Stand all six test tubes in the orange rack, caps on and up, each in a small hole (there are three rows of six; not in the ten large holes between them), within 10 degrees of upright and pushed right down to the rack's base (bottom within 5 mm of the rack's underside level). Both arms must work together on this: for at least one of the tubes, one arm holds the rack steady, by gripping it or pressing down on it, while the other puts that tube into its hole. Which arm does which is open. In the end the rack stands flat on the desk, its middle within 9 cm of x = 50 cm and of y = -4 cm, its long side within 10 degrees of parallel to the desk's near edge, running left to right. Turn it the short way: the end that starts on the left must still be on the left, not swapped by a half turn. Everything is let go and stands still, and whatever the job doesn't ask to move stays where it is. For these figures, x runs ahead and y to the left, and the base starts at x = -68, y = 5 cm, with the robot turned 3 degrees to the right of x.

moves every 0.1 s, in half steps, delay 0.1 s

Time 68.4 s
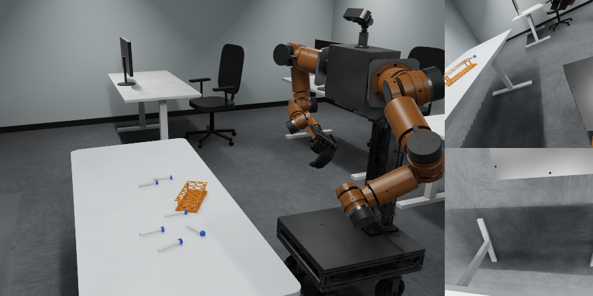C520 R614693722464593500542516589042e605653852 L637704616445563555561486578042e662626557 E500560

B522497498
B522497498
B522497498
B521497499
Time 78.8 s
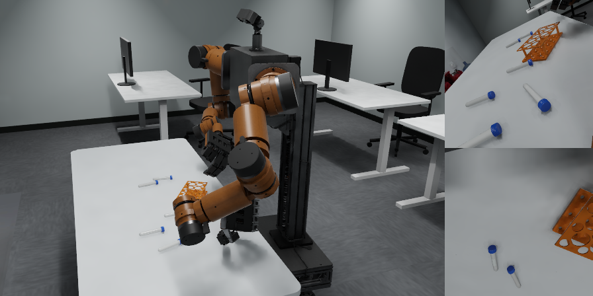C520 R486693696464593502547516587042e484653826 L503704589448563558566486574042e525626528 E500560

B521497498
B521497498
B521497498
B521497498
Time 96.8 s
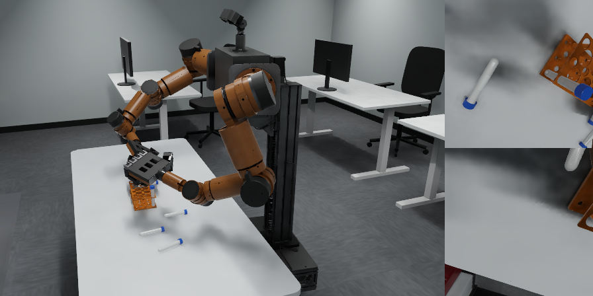C520 R400706699467593486504517598051e401616797 L422679656507582557400506504042e533654587 E500560

hold
hold
L506506501493504502500e498500489
L525522500472514514500e500500465
L550542498450526529500e504496435
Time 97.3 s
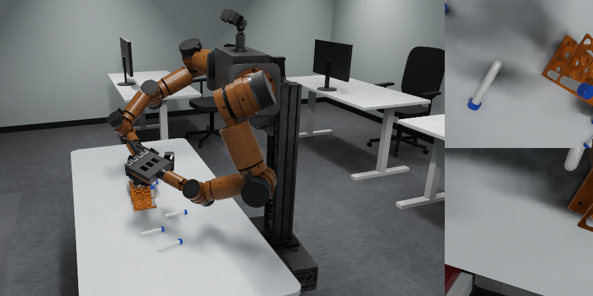C520 R400706699467593486504517598051e401616797 L424681656506588548400502508042e534653581 E500560

L573558489435538540500e504488408
L590564479424548549500e502480391
L601564467420556559500e498468382
L607560458423564561500e493458379
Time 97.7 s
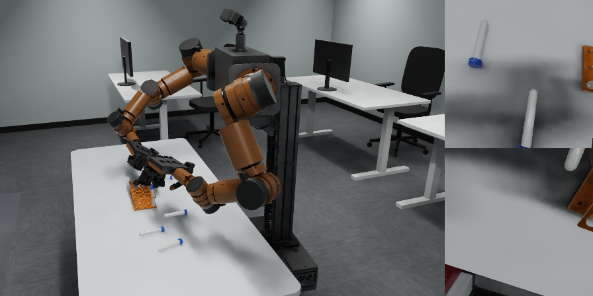C520 R400706699467593486504517598051e401616797 L442694652475597496414480547042e533649562 E500560

L608550454432568559500e485450385
L602538453443566554500e482446397
L591526456456558545500e482448415
L572516466469546534500e484456438
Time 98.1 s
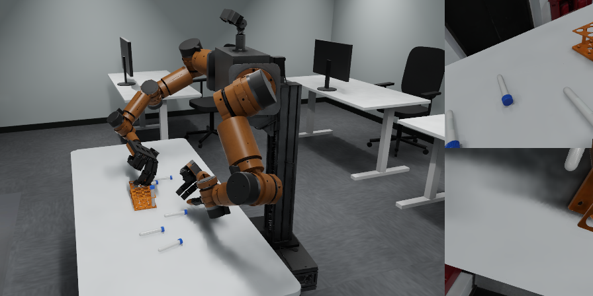C520 R400706699467593486504517598051e401616797 L463702642432571481457483589042e531639541 E500560

L544508480483528519500e490474465
L516504492495510505500e497490489
hold
hold
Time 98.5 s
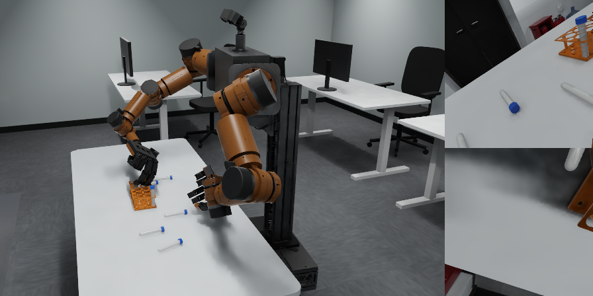C520 R400706699467593486504517598051e401616797 L469703640424564485470486594042e529635535 E500560

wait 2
L490506506
L483514510
L479516511502498500500
L479516511
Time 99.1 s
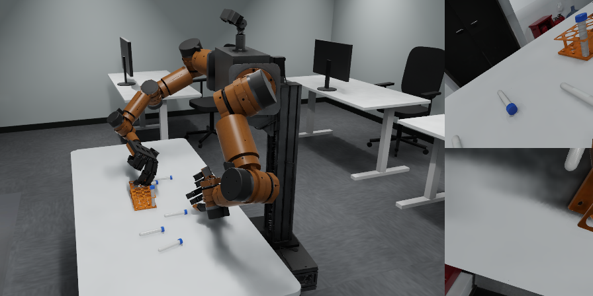C520 R400706699467593486504517598051e401616797 L466706641424564485469486594042e528637538 E500560

L481514512500498500500
L481514512
L479516511500498500500
L479516511e481510512
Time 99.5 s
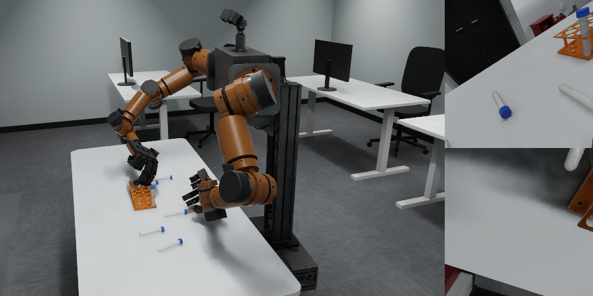C520 R400706699467593486504517598051e401616797 L461709643425564483468486594042e526640541 E500560

L482516508e481508510
L483520502
L487514501
L494512501
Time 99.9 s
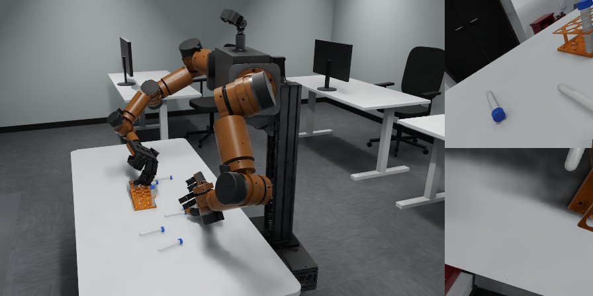C520 R400706699467593486504517598051e401616797 L458713644425564483468486594042e524642544 E500560

L496518501
L496514499500498500494
L498508500500498500494
L500504500500500500492
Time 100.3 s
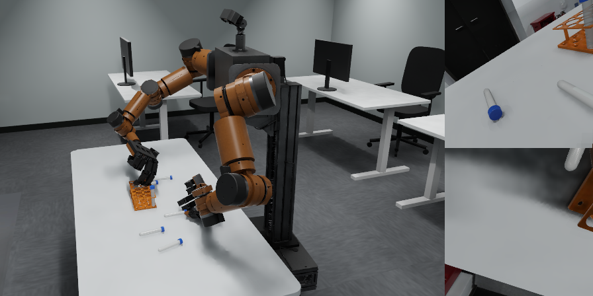C520 R400706699467593486504517598051e401616797 L457715644425564483467486593035e524643546 E500560

L500500500500500500493
L500500500
hold
hold
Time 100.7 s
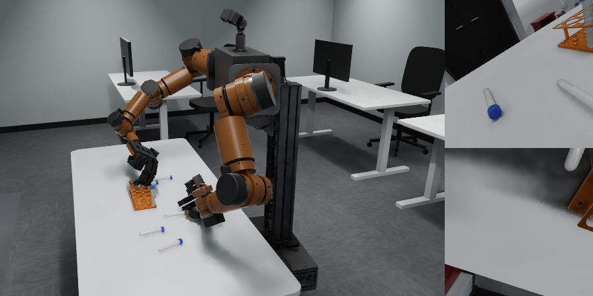C520 R400706699467593486504517598051e401616797 L457715644425564483467486593028e524643546 E500560

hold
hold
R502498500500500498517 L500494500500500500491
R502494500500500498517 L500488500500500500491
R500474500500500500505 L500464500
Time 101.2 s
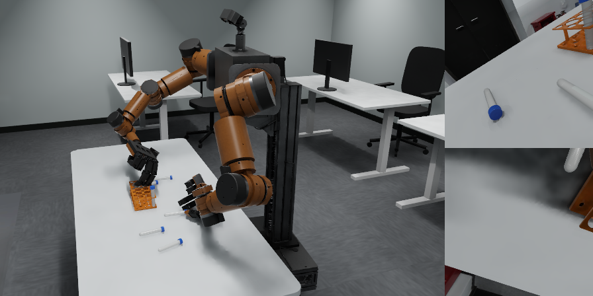C520 R400705699467594486504516599068e399615798 L457714644425564483467486593018e523642544 E500560

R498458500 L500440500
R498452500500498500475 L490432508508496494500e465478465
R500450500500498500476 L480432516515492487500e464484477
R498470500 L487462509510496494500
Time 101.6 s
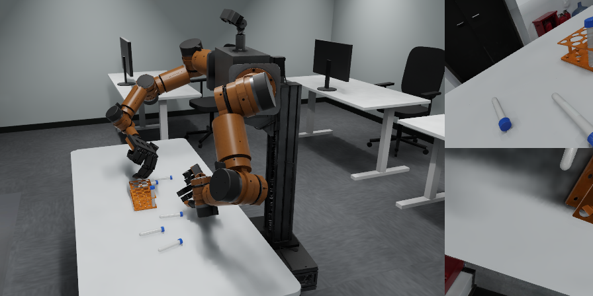C520 R401696699468594486503516599042e394609801 L456700646429569484462483591019e519639539 E500560

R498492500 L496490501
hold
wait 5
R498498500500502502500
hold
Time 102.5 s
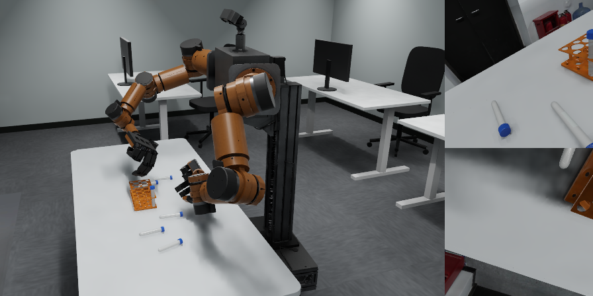C520 R400695699467593486504516599043e393607802 L455699646429569485463482591019e517639539 E500560

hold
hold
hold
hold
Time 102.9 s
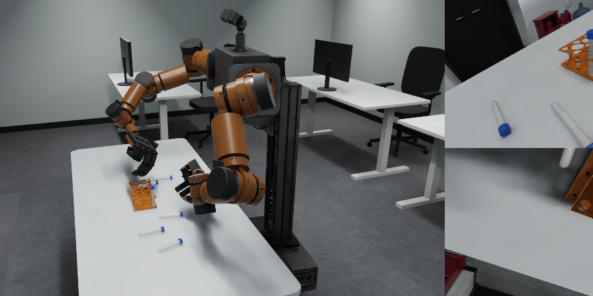C520 R400695699467593486504516599043e392606803 L455699646429569485463482591019e517639539 E500560

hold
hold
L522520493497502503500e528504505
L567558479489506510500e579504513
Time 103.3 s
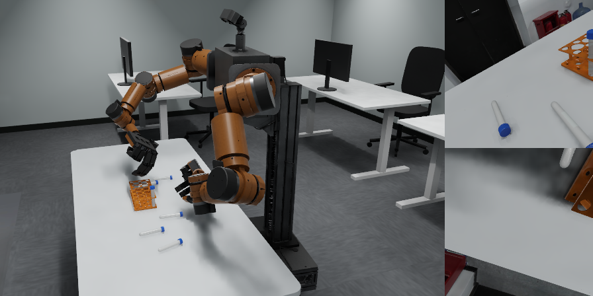C520 R400694699467593486504516599043e392606803 L456701646428567485464482592019e521639539 E500560

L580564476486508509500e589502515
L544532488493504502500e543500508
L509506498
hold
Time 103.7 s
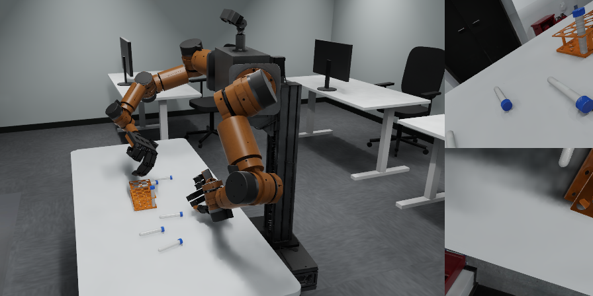C520 R400694699467593486504516599043e392606802 L467709642424563483467486593019e531639541 E500560

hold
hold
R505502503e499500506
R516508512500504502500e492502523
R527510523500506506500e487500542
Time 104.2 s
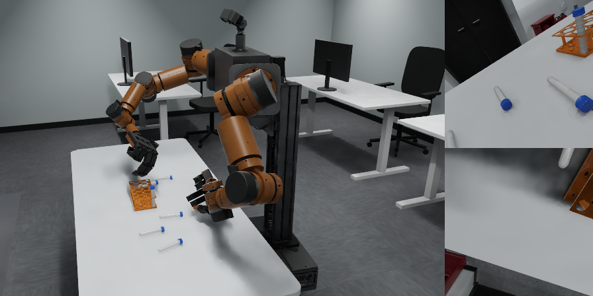C520 R401695700465593486505517598043e391606805 L467709642424563483467486593019e531639541 E500560

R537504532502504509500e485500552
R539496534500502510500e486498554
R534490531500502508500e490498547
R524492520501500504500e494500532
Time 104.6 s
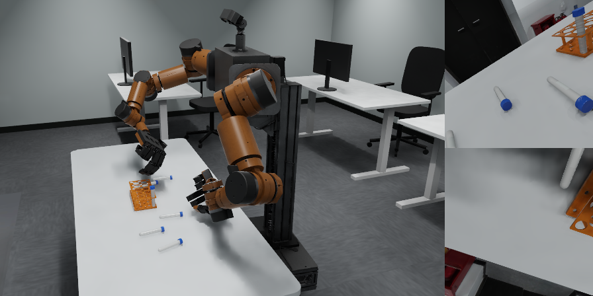C520 R409695707458590488506517598043e389606814 L467709643424563483467486593019e531639541 E500560

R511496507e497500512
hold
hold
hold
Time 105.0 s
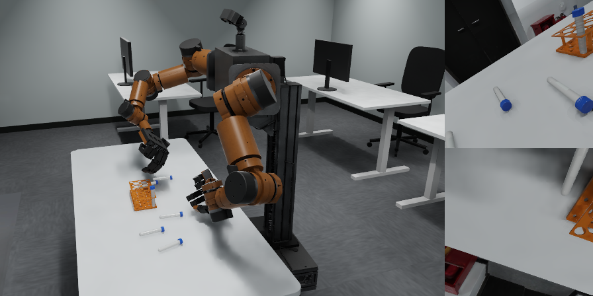C520 R410694708457590487506517598043e389607818 L467709643424563483468486594019e531639541 E500560

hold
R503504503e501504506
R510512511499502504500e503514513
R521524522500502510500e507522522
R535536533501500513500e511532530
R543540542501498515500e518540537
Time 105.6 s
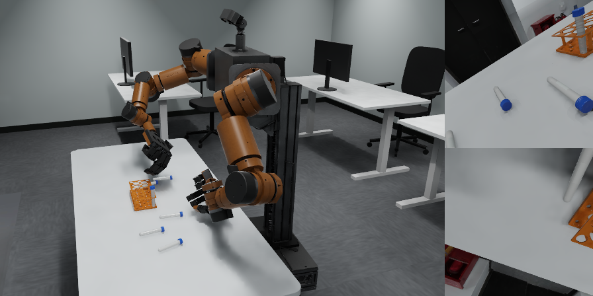C520 R414699712451586487505518598043e390611822 L467709643424563483468486593019e531639541 E500560

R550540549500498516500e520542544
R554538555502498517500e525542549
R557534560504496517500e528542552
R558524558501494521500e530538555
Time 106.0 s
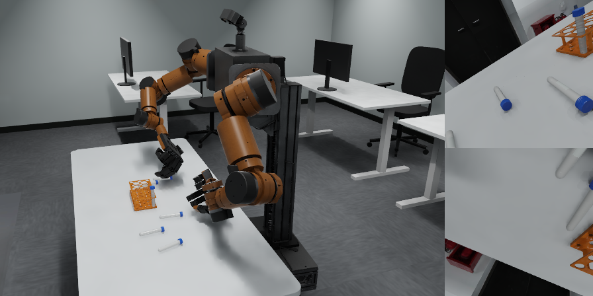C520 R425707723438578486499517599042e395620831 L467709643424563483467486593019e531639541 E500560

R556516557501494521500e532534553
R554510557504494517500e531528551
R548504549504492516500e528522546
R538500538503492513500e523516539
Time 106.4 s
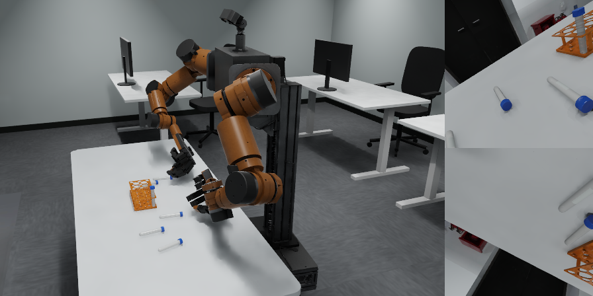C520 R436709734428567483491515599042e401626841 L467709643424563483468486593019e531639541 E500560

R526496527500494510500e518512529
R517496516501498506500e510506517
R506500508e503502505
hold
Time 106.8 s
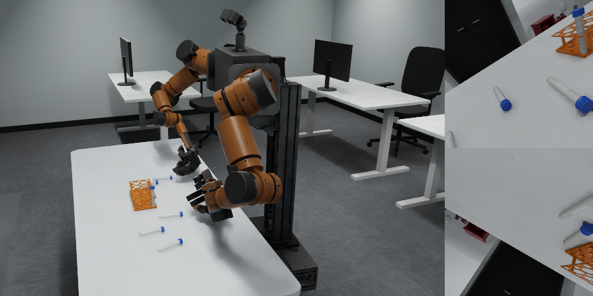C520 R440708738425563482488514598042e404628846 L466709643424563484468486594019e531639541 E500560

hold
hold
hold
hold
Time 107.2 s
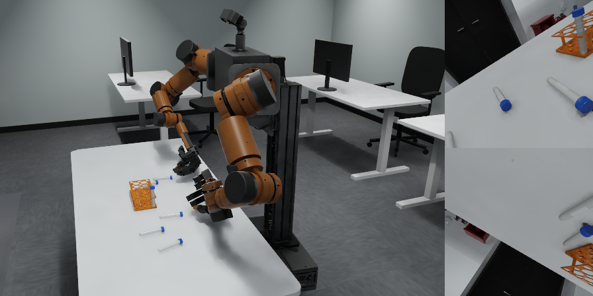C520 R440709739425563482488514598042e404628846 L466709643424563484468486594019e530639541 E500560

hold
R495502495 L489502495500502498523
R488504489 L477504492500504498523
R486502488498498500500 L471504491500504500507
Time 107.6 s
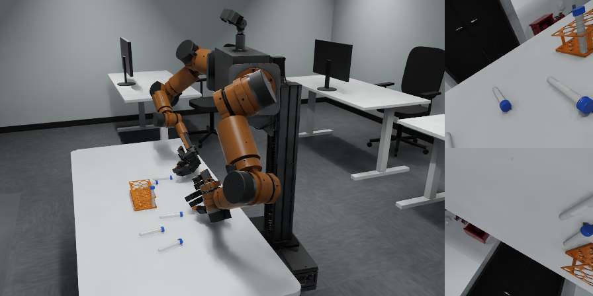C520 R438709737425564482488514598042e403627845 L464709642425564485469486594043e528639540 E500560

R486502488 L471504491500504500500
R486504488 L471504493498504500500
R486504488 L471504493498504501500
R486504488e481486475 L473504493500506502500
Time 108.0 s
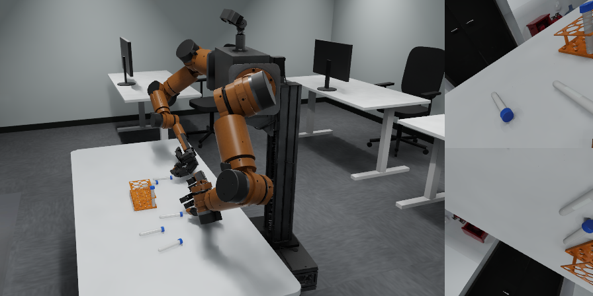C520 R435710735425564481487514598042e401626841 L458710640424564487472487595042e523640540 E500560

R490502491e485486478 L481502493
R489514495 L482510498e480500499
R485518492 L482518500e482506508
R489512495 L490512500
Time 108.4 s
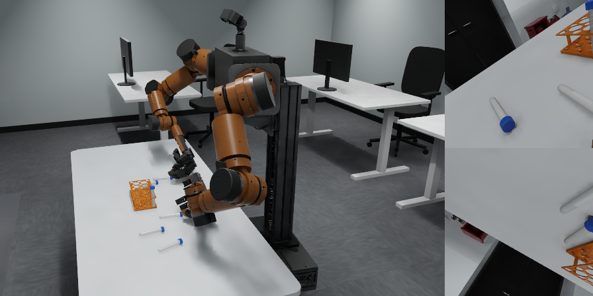C520 R433712733425564481488514598042e399624838 L454712640424564488474487596042e519640541 E500560

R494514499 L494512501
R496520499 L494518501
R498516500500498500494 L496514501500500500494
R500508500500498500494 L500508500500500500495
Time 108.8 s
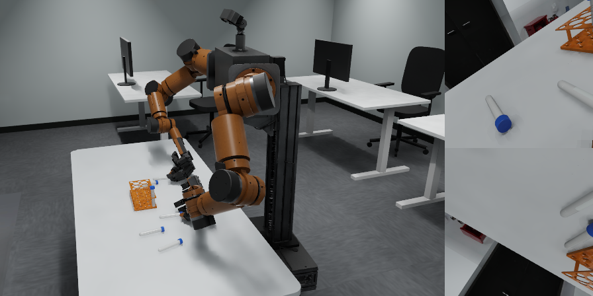C520 R432715733425564481487514598037e399625836 L453715640424564488474487596036e518642543 E500560

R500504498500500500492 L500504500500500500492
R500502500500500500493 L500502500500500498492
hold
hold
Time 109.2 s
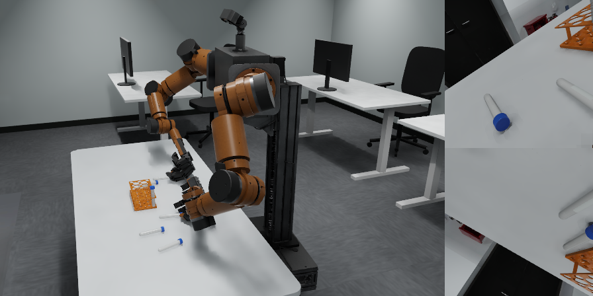C520 R432716733425564481487514598029e399625835 L453716640424564488474487596028e518642543 E500560

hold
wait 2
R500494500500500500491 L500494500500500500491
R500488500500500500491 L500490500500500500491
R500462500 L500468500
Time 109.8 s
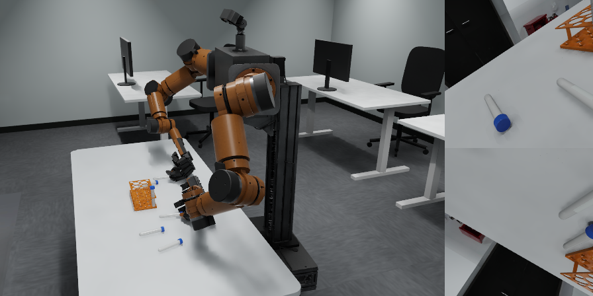C520 R432714733425564481487514598018e398623836 L453714640424564488474486596018e517641542 E500560

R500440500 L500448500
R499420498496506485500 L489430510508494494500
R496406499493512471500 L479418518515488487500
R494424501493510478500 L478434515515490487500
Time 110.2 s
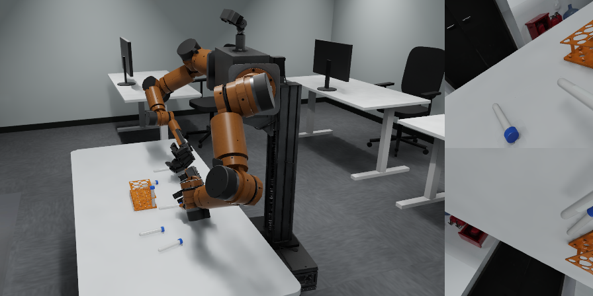C520 R432698733432572482493518598020e395617840 L451700642429569489468483593020e515638538 E500560

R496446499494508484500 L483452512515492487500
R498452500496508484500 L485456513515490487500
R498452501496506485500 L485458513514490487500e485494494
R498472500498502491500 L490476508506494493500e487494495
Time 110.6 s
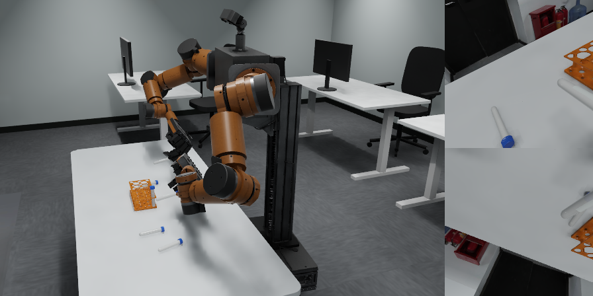C520 R432687733441579483501522597020e392612845 L448690644437578492459476588020e513638537 E500560

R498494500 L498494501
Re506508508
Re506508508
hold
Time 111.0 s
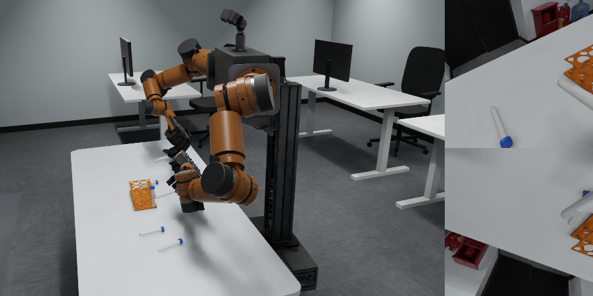C520 R432686733442579483501522597020e392611846 L448689645438578492459476588020e512637537 E500560

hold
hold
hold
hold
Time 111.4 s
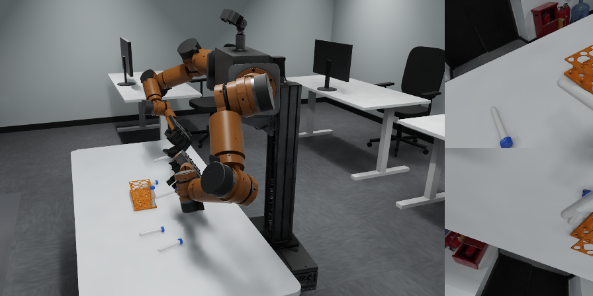C520 R432686733442579483501522598020e392611846 L448689645438578492459476588020e512637537 E500560

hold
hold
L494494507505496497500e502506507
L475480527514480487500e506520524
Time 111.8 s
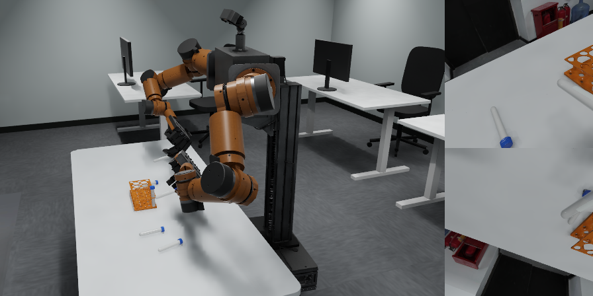C520 R432686733442579483501522598020e392611846 L447689645438578492457475587020e512639539 E500560

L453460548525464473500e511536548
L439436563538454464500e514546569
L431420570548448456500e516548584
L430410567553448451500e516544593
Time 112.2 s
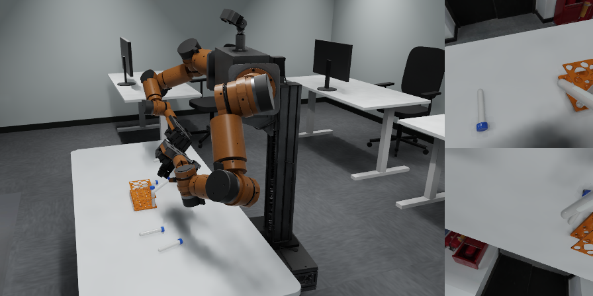C520 R432686733442579483501522598020e392611846 L435677657465594499424473559020e515646551 E500560

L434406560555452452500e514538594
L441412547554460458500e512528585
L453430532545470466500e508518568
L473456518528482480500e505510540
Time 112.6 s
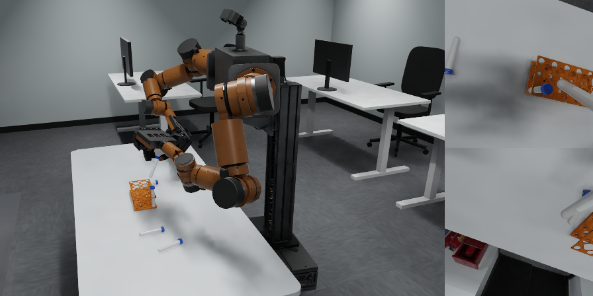C520 R432686733442579483501522598020e392611846 L422659667493595530404486524020e517652567 E500560

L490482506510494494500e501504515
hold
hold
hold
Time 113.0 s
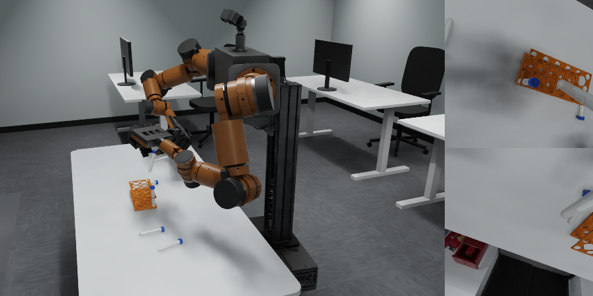C520 R432686733442579483501522598020e392611846 L421657668495594534403487521020e518654572 E500560

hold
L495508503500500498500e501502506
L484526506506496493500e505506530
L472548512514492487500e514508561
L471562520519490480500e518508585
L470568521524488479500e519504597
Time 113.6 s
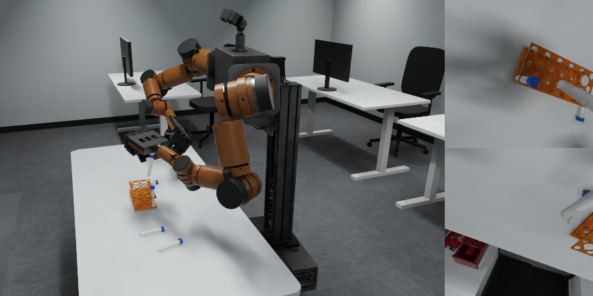C520 R432686733442579483501522598020e392611846 L416666671502591542401495515020e520654582 E500560

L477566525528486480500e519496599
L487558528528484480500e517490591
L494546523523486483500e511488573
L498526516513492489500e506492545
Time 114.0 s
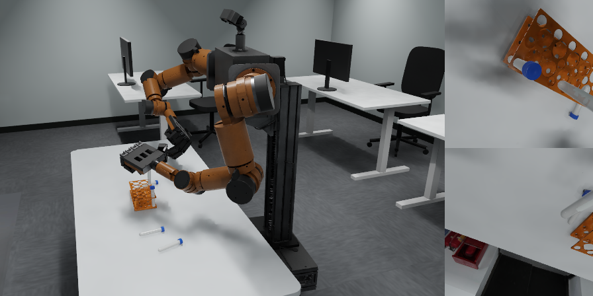C520 R432686733442579483501522598020e392611846 L413679676508581558400506505020e523654599 E500560

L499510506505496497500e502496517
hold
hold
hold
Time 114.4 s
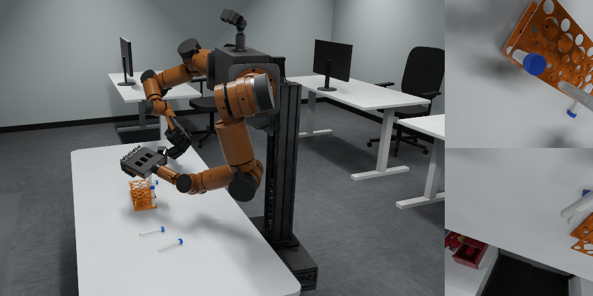C520 R432686733442579483501522598020e392611846 L413680677508579560400507503020e523653603 E500560

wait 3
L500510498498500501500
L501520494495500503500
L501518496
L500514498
